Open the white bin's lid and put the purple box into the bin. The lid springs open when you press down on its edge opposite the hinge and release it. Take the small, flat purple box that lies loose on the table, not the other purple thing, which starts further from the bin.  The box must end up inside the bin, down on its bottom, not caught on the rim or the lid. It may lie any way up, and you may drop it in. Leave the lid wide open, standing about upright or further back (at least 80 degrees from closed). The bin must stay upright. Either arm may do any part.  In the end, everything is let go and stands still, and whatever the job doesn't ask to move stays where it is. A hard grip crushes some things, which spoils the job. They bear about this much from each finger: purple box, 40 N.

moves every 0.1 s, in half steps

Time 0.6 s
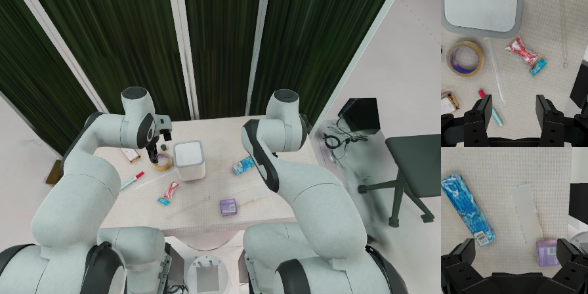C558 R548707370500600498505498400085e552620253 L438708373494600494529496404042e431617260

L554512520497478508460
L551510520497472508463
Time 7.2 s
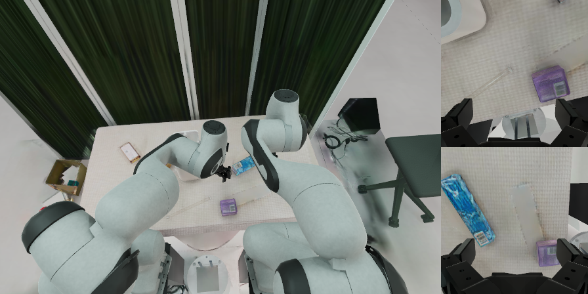C558 R548707370500600498505498400085e552620253 L495729356497600494598502482085e439615268

L535528473503478497500
L547544457506476498500
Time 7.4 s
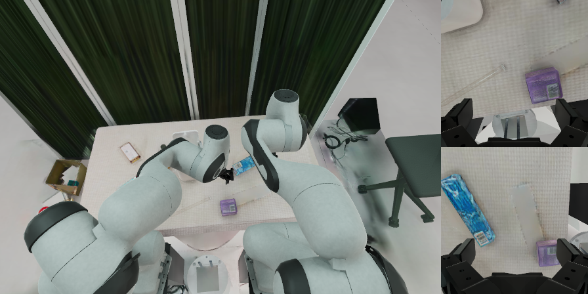C558 R548707370500600498505498400085e552620253 L498732353498600495600502490085e440615268

L532530473503486497500
L526528481503486497500
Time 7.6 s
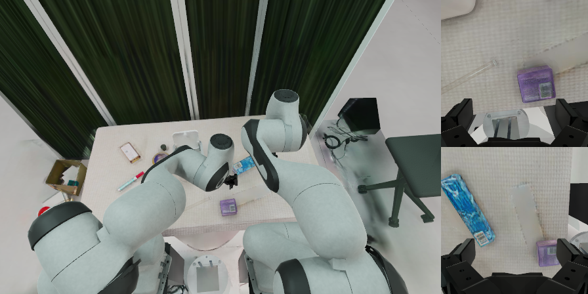C558 R548707370500600498505498400085e552620253 L501735350499600496600501496085e440615268

L530538477503478497500
L543554461504476499500
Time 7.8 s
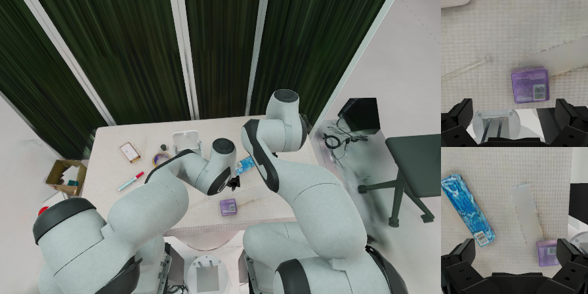C558 R548707370500600498505498400085e552620253 L505739346499600498600501504085e441615269

L526534475503486497500
L519534489502490499500
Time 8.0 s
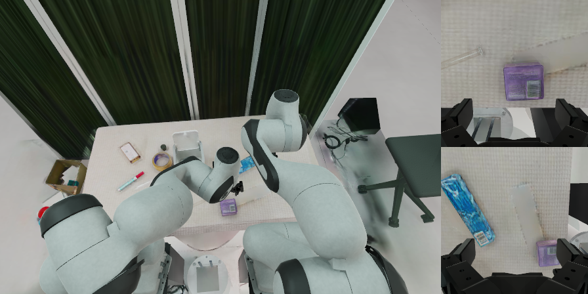C558 R548707370500600498505498400085e552620253 L507743344500600499600500509085e443615271

L519546489502488499500
L527558479502490499500
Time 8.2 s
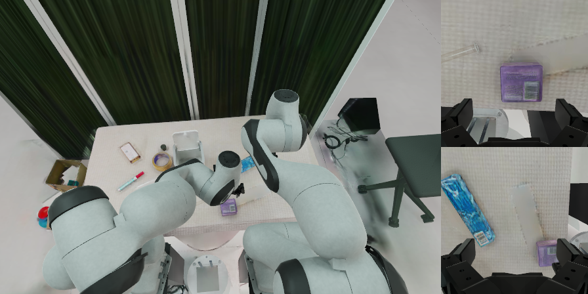C558 R548707370500600498505498400085e552620253 L509748342500600499599500513085e444615275

L520544486502492499500
L509520498
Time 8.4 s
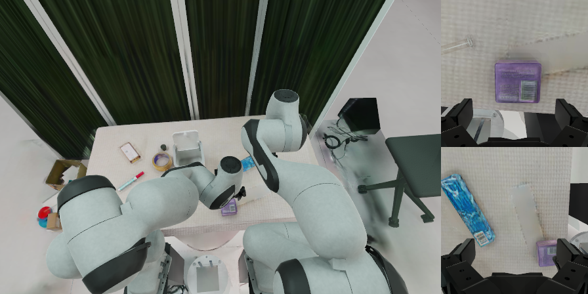C558 R548707370500600498505498400085e552620253 L510752341500600500599500516085e445615280

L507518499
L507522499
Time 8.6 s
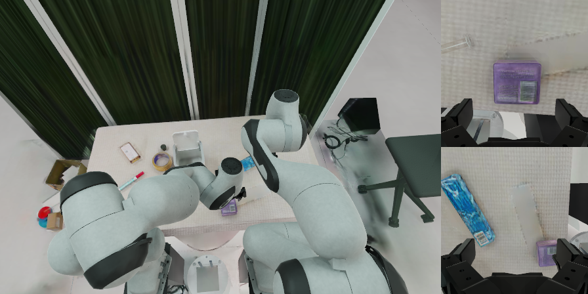C558 R548707370500600498505498400085e552620253 L511753341500600500599500516085e445614282

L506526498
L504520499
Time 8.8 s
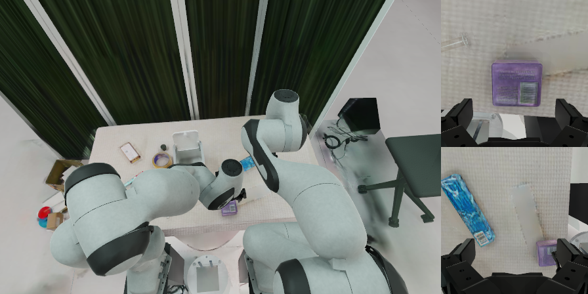C558 R548707370500600498505498400085e552620253 L511756340500600499599500516085e445614287

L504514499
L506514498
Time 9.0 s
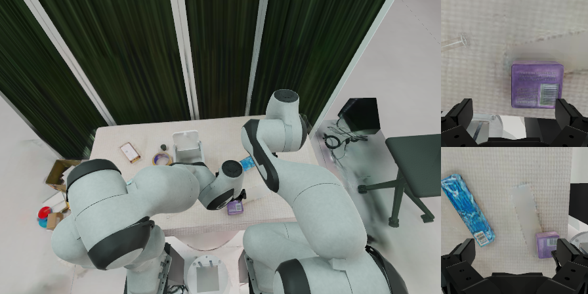C558 R548707370500600498505498400085e552620253 L511757340500600500599500516085e445614290

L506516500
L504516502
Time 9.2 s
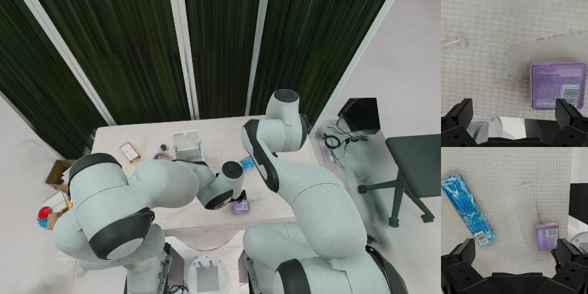C558 R548707370500600498505498400085e552620253 L511759340500600500599500516085e444615294

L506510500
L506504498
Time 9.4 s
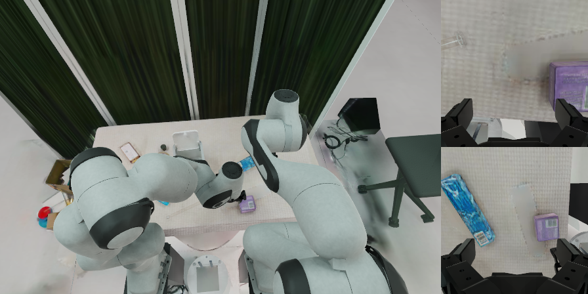C558 R548707370500600498505498400085e552620253 L512760340500600499599500516085e444615297

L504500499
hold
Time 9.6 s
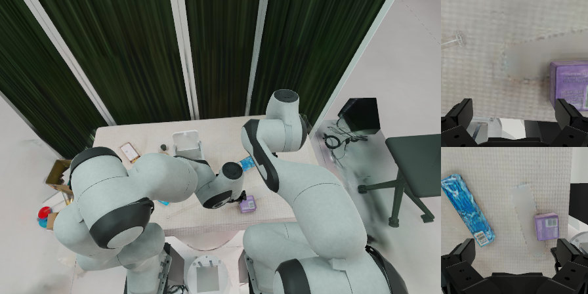C558 R548707370500600498505498400085e552620253 L512760340500600500599500516085e444615298

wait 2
L532500507502498499500
L560502512500496500500
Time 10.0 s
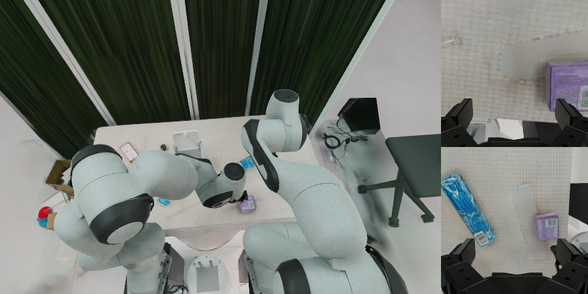C558 R548707370500600498505498400085e552620253 L516760340501600501599499517085e443616302

L552504511
L544506515498496501500
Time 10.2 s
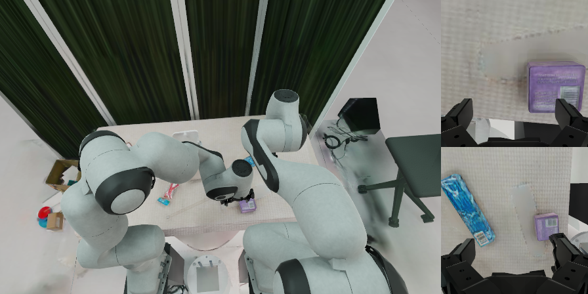C558 R548707370500600498505498400085e552620253 L521761342501600499598500518085e442619314

L554502511
L564502504
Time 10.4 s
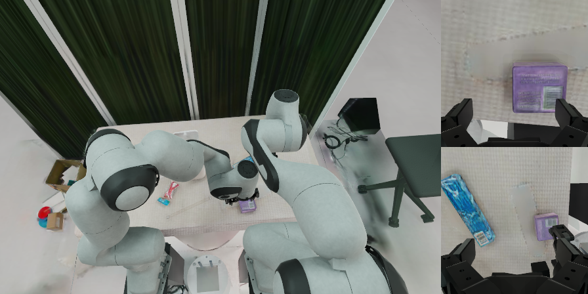C558 R548707370500600498505498400085e552620253 L527760342501600501598499519085e444620316

L543514510497496503500
L530522517
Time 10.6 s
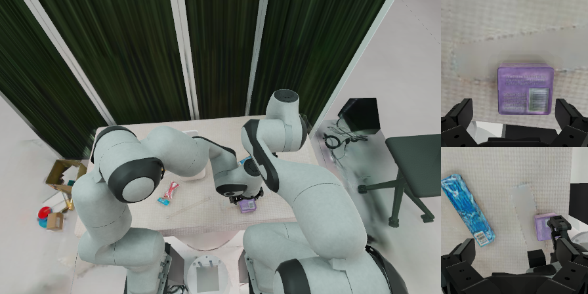C558 R548707370500600498505498400085e552620253 L531762344501600500598499520085e446623321

L524532503
L517536499
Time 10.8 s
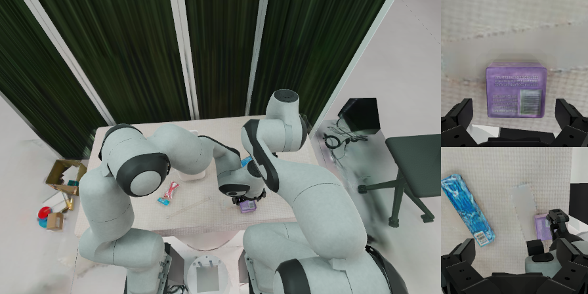C558 R548707370500600498505498400085e552620253 L534765343500600499598500520085e448626325

L504522505
L504520505
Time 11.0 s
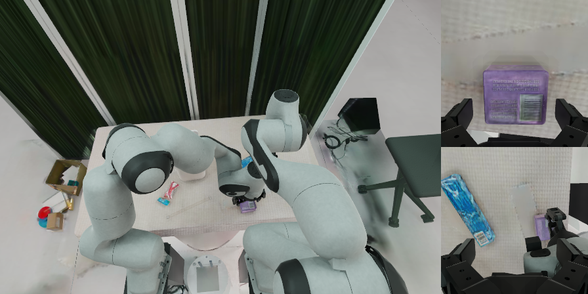C558 R548707370500600498505498400085e552620253 L534768344500600499598500521085e450627327

L501522502
L502526499
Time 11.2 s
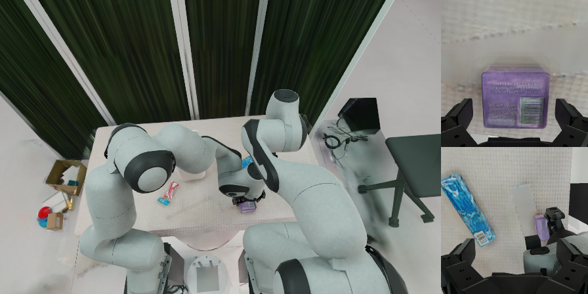C558 R548707370500600498505498400085e552620253 L534770344500600500598500520085e450628328

L503518500
L503512503
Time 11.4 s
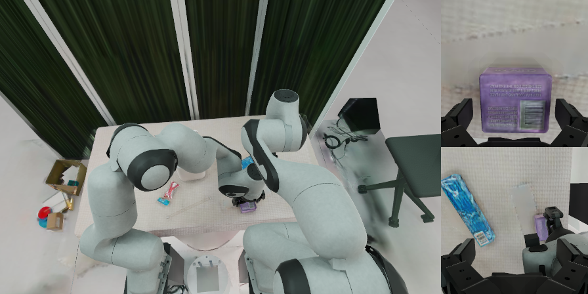C558 R548707370500600498505498400085e552620253 L534771344500600499598500521085e451629329

L501512502
L502518499
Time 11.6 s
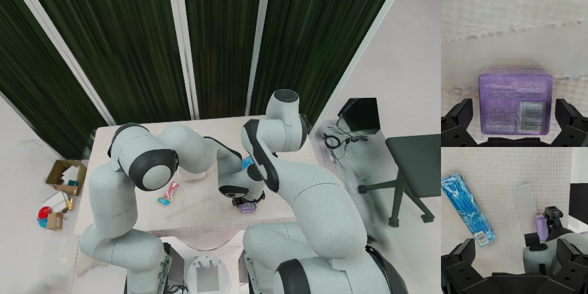C558 R548707370500600498505498400085e552620253 L534773344500600500598500520085e452630329

L501518502
L501516502
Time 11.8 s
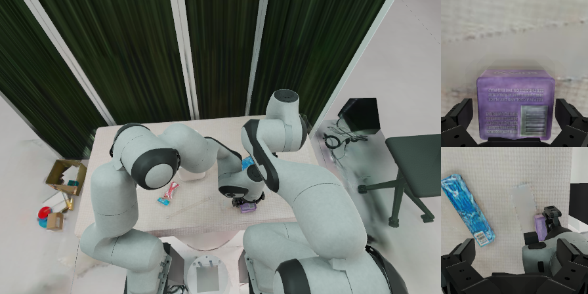C558 R548707370500600498505498400085e552620253 L534774344500600499598500521085e453631330

L503510500e512502495
L503504500e509498492
